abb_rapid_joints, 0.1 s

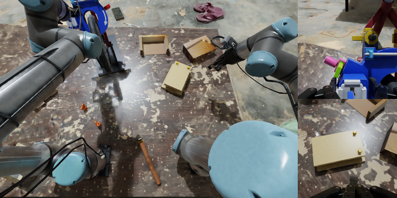R joints 58 -96 116 -112 -70 96, 485 -347 218, 21 27 -94, 78 -62 0, 0. L joints 76 -87 106 -150 -68 -203, 671 376 358, 69 21 -69, 29 -96 0, 63. Camera 82 12 780, 36 -3 -93, -1 -100 2
T_ROB_R: MoveAbsJ [57.5,-96.2,116.3,-112.1,-69.9,96.5], vmax, fine, tool0;
T_ROB_R: g_MoveTo 0.1;
T_ROB_L: MoveAbsJ [75.8,-87.1,105.8,-150.4,-67.9,-202.6], vmax, fine, tool0;
T_ROB_L: g_MoveTo 63.0;

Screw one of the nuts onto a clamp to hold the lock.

T_ROB_R: MoveAbsJ [58.9,-97.4,117.8,-113.2,-70.4,98.5], vmax, fine, tool0;
T_ROB_R: g_MoveTo 34.4;
T_ROB_L: MoveAbsJ [75.4,-88.6,106.0,-149.1,-67.6,-203.0], vmax, fine, tool0;
T_ROB_L: g_MoveTo 63.7;
